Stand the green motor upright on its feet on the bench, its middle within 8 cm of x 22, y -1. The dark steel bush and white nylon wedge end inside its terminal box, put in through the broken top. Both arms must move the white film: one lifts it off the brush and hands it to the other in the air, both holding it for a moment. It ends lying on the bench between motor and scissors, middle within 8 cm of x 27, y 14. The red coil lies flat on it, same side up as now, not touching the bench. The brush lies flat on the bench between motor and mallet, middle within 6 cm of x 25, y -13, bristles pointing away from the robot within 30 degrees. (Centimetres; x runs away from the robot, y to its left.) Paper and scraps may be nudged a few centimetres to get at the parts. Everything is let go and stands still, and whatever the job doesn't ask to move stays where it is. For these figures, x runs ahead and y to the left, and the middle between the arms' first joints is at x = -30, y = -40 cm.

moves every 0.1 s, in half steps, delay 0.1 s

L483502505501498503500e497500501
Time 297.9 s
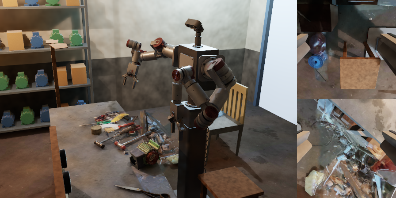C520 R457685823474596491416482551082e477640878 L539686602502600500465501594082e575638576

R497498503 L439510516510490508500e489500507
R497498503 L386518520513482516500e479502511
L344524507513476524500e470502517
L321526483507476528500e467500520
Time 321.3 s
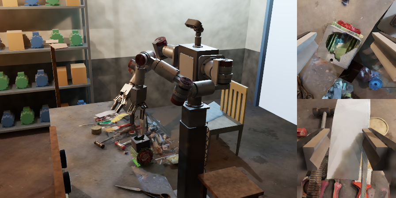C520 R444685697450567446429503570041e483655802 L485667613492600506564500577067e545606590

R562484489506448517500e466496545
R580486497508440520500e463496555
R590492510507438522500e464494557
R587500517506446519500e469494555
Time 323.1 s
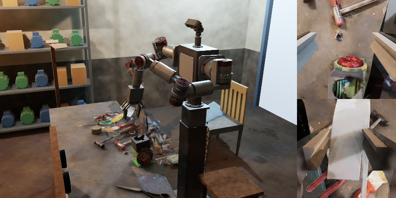C520 R472681698480564426403478508041e472653819 L475670634483597515588508546067e542608595

L484516667512570526500e481524535
L496512656511564523500e483522534
L505508636511552521500e487518529
L510504606511540517500e492516521
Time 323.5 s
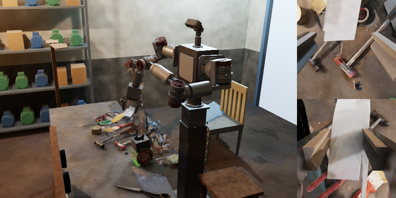C520 R472681698480564426403478508041e472653819 L470673668477591533597525497067e538613602

L507500562505524510500e495510513
L504502523501506503500e498504506
L502502505
hold
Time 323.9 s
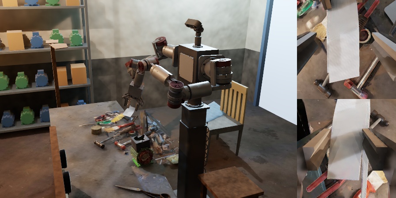C520 R472681698480564426403478508041e472653819 L472674683477588542592533480067e537615606

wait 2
L494516504e499508504
L486546514e498524512
L488554515e499528515
L497530508e500516506
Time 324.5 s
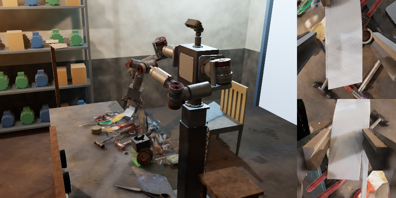C520 R472681698480564426403478508041e472653819 L470679685477588542592534480067e537617607

L501508503
hold
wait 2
L500500500500500500495
L498500499500500500495
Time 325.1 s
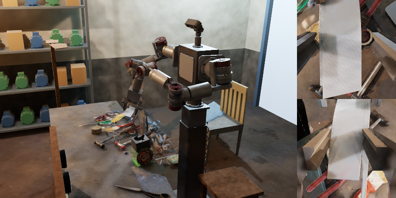C520 R472681698480564426403478508041e472653819 L470682685478588542592533480066e537619608

L498500499500500500489
L500500500500500500489
L500500500500500500489
L502500501500500500489
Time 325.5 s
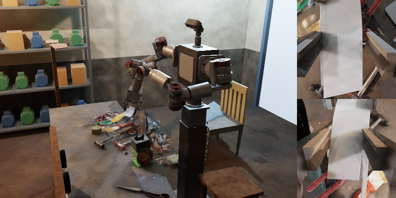C520 R473681698480564426403479507041e472653819 L470682685478588542592533480053e537619608

L502500501500500500489
L500500500500500500489
L500500500500500500495
L500500500500500500495
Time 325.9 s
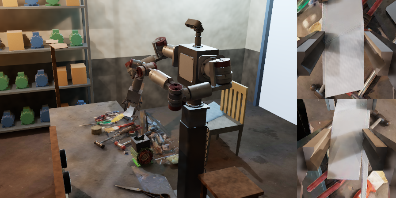C520 R473682698480564426403479507041e472653819 L470682685477588542592533480049e537619608

L500500500500500500495
L500500500500500500505
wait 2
R500500500500500500517
R500500500500500500517
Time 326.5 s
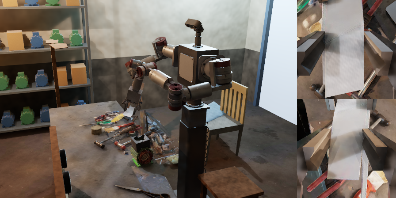C520 R473682698480564426403479507043e472653819 L470682685477588542592533480049e537619608

R500500500500500500512
hold
hold
hold
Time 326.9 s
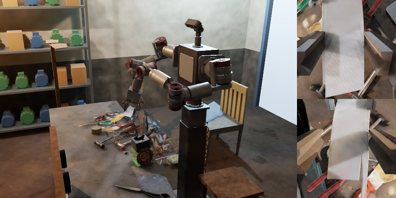C520 R473682698480564426403479507057e472653819 L470682685477588542592533480049e537619608

hold
R499494502
R501488504
R502482507500500500508e518516492
R503478510500500500508e524522487
R505480508499502497510
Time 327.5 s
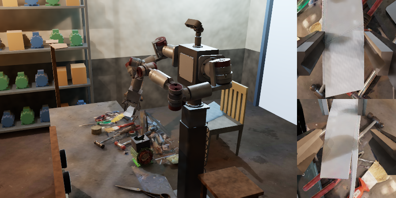C520 R471678699479563425403477508059e473653818 L470682685477588542592533480049e537619608

R505480508501500498506
R502482505500500500507
R501484504e524518487
R501492503e526520488
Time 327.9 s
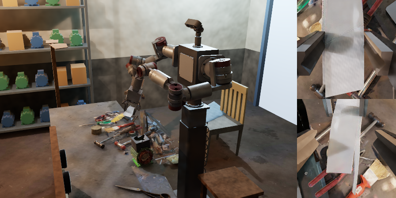C520 R472674701479563426403477508070e474655817 L470682685477588542592533480049e537619608

R506502500
hold
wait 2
L498498493502498501500e504504495
L491492471504488499500e510512484
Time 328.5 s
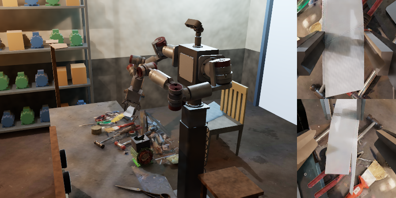C520 R472673701479563425403478508071e477656815 L470682685477588542592534480049e537619607

L480488439508474495500e517520472
L473486405511462493500e527528461
L472484373512450491500e538536450
L478486341513442488500e546540444
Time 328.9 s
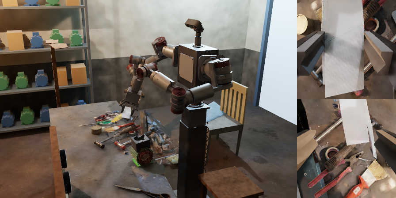C520 R472673701479563425403478508071e477656815 L465678670470586542595531504049e542624601

L485488314515434488500e556542440
L501498289516428487500e565544439
L521504273516424487500e571542441
L541506266516422487500e576536443
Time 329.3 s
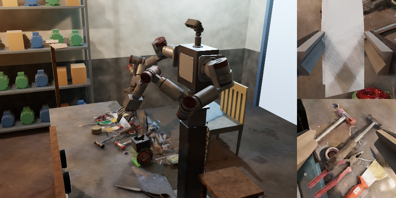C520 R472673701479563425403478508071e477656815 L463675630458585534582519554049e553632589

L562510272514424486500e575528451
L576506292513428488500e571524458
L582506317510436491500e564518466
L580504352507448492500e555512473
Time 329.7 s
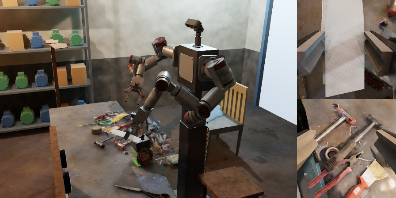C520 R472673701479563425403478508071e477656815 L474676589452586520547506588049e566638580

L565506392507462494500e541508481
L540504438503478497500e523504489
L517502476501490498500e510500495
L504500495
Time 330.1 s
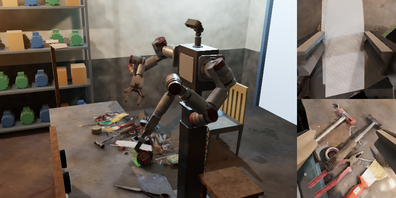C520 R472673701479563425403478508071e477656815 L487677565452587509519500598049e575640576

hold
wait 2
L500516500501496498500e502510505
L501560498499486496500e511536517
L506610496500474494500e527566531
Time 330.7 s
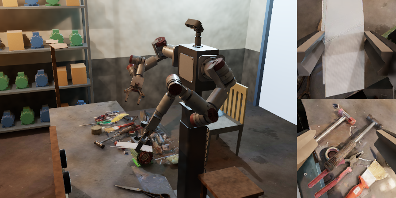C520 R472673701479563425403478508071e477656815 L488680564452588507515500599049e577642577

L522644497500466494500e544584544
L539648499500466494500e557584549
L550630503501472492500e556570544
L537584505500482494500e540542532
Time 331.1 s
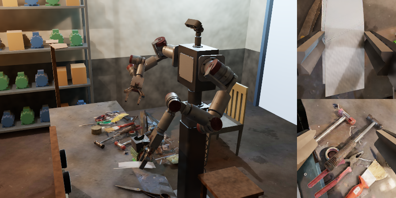C520 R472673701479563425403478508071e477656815 L492706563455589495490500600049e584656584

L518538502501494498500e519518513
L506510502
hold
hold
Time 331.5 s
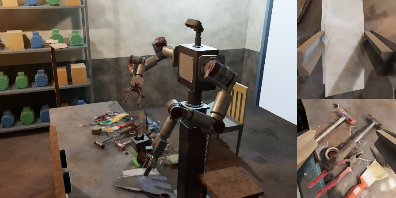C520 R472673701479563425403478508071e477656815 L495713564456590493485500599049e589661587

hold
L500506500
L500512500
L500518500
L500522500
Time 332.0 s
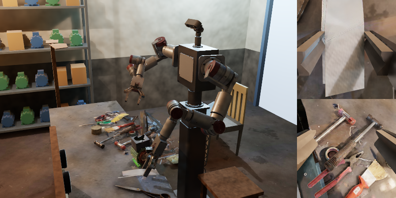C520 R472673701479563425403478508071e477656815 L495715564456590493485500599049e589662588

L502522501
L502522501
L500520500
L499516502
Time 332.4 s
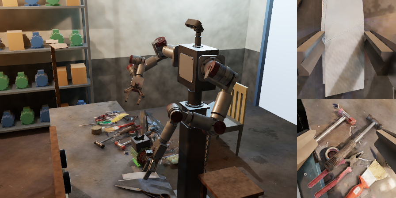C520 R472673701479563425403478508071e477656815 L495718563456589493485500599049e590663589

L499510502
L502510501
L500506500500500500514
L500502500500500500510
